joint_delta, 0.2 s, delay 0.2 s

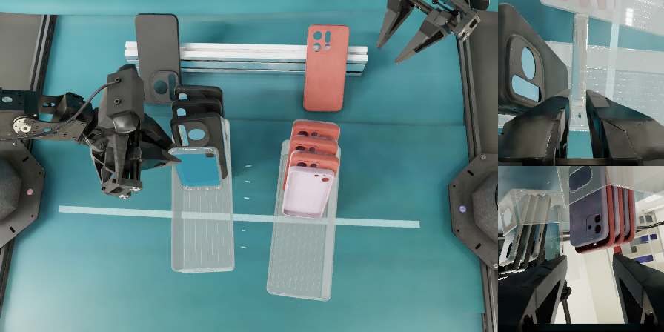R joints -70 9 17 46 97 65, 220 -232 179, -62 52 -58, -73 -65 20, 34. L joints 11 -21 48 -28 20 23, 40 105 160, -2 -72 -70, -98 -12 15, 9. Camera -158 -31 790, 28 3 -96, 4 -100 -2

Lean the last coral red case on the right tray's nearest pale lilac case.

R501515513513504504501 L525509503446498563491
